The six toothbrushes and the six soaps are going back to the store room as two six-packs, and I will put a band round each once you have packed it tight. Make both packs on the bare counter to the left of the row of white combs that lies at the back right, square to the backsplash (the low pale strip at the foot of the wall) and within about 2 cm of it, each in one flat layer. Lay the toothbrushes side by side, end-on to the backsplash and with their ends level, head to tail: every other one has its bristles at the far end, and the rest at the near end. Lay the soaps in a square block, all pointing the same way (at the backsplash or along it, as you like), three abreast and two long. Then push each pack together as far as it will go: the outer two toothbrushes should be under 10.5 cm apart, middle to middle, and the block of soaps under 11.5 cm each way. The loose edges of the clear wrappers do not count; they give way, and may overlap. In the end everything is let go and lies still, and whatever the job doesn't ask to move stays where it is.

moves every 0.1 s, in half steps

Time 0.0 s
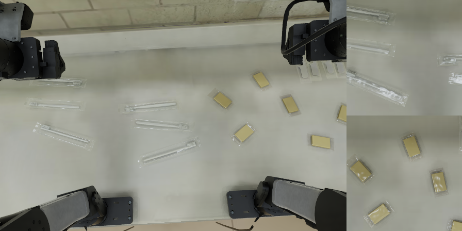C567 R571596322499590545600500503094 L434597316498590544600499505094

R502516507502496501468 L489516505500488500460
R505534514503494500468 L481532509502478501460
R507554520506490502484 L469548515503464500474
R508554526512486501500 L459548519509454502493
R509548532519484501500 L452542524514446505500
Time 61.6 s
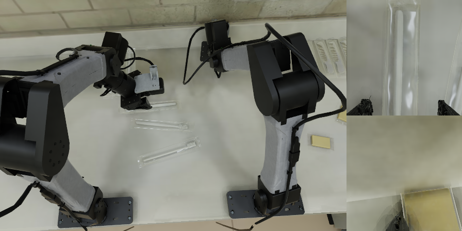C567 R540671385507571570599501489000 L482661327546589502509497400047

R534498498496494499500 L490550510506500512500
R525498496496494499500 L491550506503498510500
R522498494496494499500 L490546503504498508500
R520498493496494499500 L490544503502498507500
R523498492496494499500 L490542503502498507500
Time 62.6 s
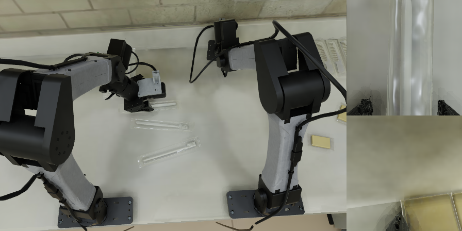C567 R545671387507570571599501489000 L483668328545589503508499400047

R511498488493494500500 L490524497501498508500
R511498488493494500500 L490524497500498507500
R511498488494496498500 L490524497500496507500
R508498489494498498500 L490520497501498506500
R503498492 L491512498
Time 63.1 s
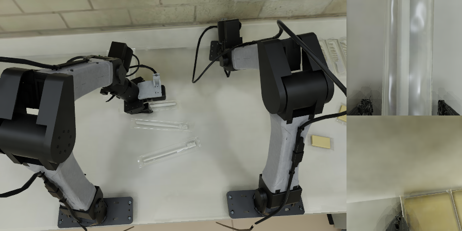C567 R546671386506571570600501491000 L482671328543590503508499400047

R499498494 L496504502
R497498498
hold
hold
hold
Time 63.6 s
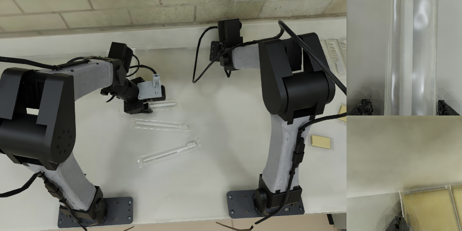C567 R546671385506572569600500491000 L481671328542591504508501400047

hold
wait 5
L501500498498498499460
L501500498498498499460
L501500498498500499474
L501500498498500499484
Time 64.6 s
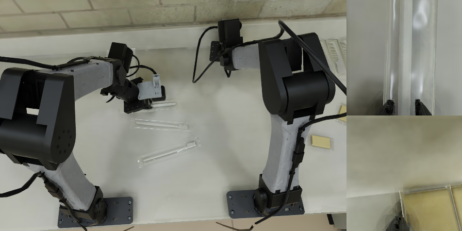C567 R546671385506572569600500491000 L481671328542591504509500400017

L501498498500500500484
L501498498500500500484
R492498501 L501486498
R483496500 L500470500
R486486499 L497448500500496500490
R487476498 L495424504
R489460495 L487414515503484500490
R492442497 L479412529506476499490
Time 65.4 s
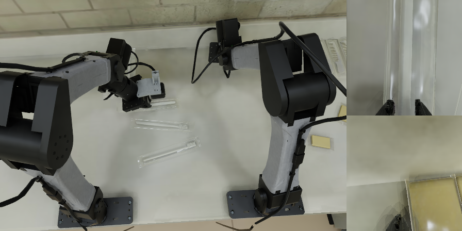C567 R545671383506575566600499492000 L481666328542591503512498401017

R498424496506506502500 L465418534506464499490
R500414493510508503500 L453420537503454500490
R515432479510518503500 L449424542504450501490
R529456467507528500500 L448428546506448502490
R550484445502540501540 L448440546506448502490
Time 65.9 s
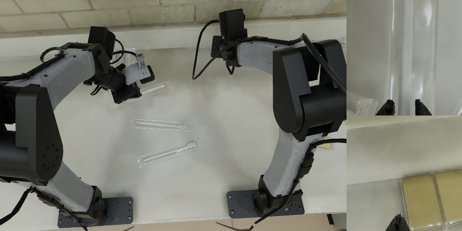C567 R546659379507574567599501488000 L474658332541591512535497407017

R561500433497548500540 L450450545506450502490
R552498446500542500540 L459456539508460503490
R555490449503546500523 L461456543512462504490
R560488445506548499515 L458454551514460505490
R556490451506542499500 L462454552516464505490
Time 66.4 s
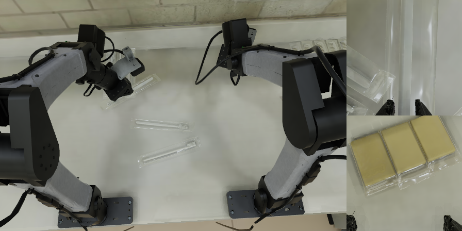C567 R555660365522578559593500465062 L466657335535592517560492420017

R559490447504544498500 L457454555516462505490
R561490443503548500500 L455454561519458504490
R557492450503542500500 L459452562521464505490
R564494443503546500500 L455452564521462505490
R572496436503550500500 L453452567521458505490
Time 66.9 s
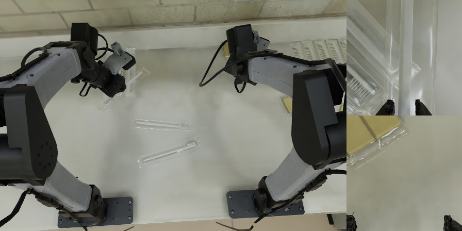C567 R562660355532580551584501446062 L460657338529593523576492435017

R564498443502544497500 L457454562521464505490
R565496439502546497500 L453458564521462505490
R567496435502548497500 L451460566520458507490
R561496441502544497500 L455462564520464507490
R565496436502546497500 L451466566520460507490
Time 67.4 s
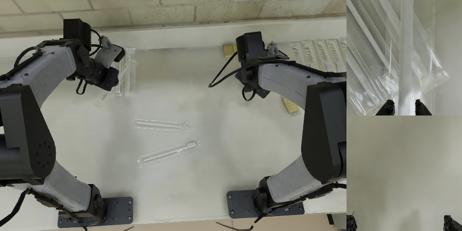C567 R571660344541581541569501428062 L454656343522593530588494453017

R568498431501548498500 L449474566517458507490
R561500438500542497500 L452476562515462506490
R564498433500544497500 L448482564515460506490
R563500427500546497500 L444484566515456506490
R557500435499542494500 L451482563517462507490
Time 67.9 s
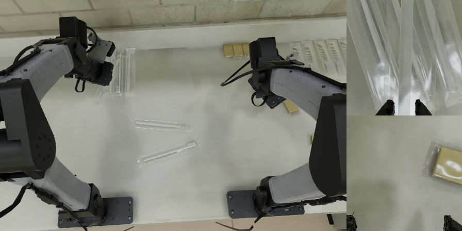C567 R579659335546583531552503415062 L449657347515593533596494472017

R559500429498544496500 L447482565517460507490
R562500426498546496500 L444482566517458507490
R558500431498540496500 L448480564517462507490
R559500427498542496500 L449480562516464509490
R558502424498542496500 L451480560516464509490
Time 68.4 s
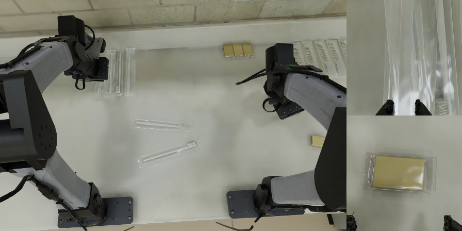C567 R589659322550585518529503404062 L442660351506594534600496494017

R553504432496538495500 L456478557516470509490
R553502427495540496500 L466498557516478509490
R554502423497542498500 L476518557516486509490
R549502430497536498500 L480518555516492509490
R544504430497534498500 L482516551517494507490
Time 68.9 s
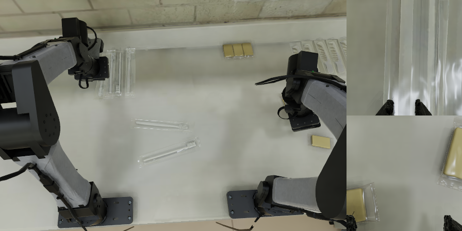C567 R598659311551586506507503400062 L440665355503594534600496503017

R537504440496532499500 L486506547518496509490
R537506440496530499500 L486508542517496507490
R530506445496528499500 L487510535514496508490
R524506453497522500500 L485512527511496508490
R517506460497518500500 L488510523510496507490
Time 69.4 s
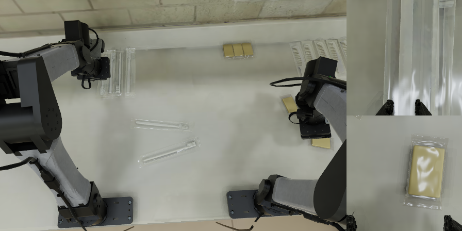C567 R605658303551586497490502401062 L440669358502593538600496504017

R514506463497516500500 L486506522508496509490
R512508467497514500500 L486504522508496509490
R511508468497514500500 L486504522508496509490
R513508469497514500500 L486504522510496507490
R511506471497514500500 L486506519510496507490
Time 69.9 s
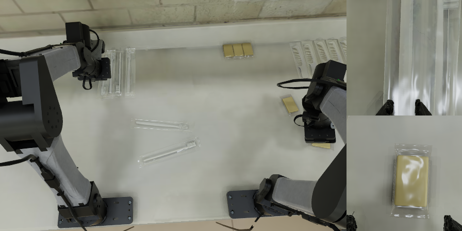C567 R607659299549587494483503401062 L440670359502592539600496504017

R509506474497512500500 L487506518508496509490
R504506478496508499500 L487504515507496508490
R502506484497506498500 L487504515505496506490
R501506486497506498500 L488504513505496506490
R501506486497506498500 L488502513505496506490
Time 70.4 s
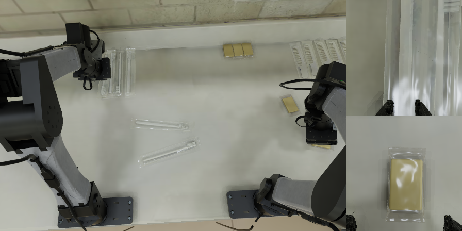C567 R608659298549587493481502402062 L440671359502592540600496504017

R502506484497506498500 L488502513504498508490
R502504487 L487502511502498507490
R503502490 L491500506504498505490
R505498494 L495500504
R505498494
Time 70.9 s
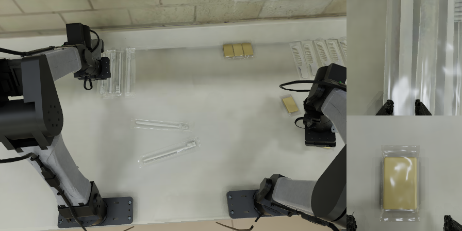C567 R608660297548587491479502402062 L438671361498591541600499506017

R505498496
R505498496
hold
hold
hold
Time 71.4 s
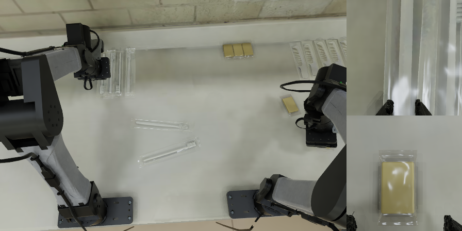C567 R608659296549586490478501402062 L438671361498591542600500506017

hold
hold
R510518500
R520534500
R526542502
R528542513502494501500
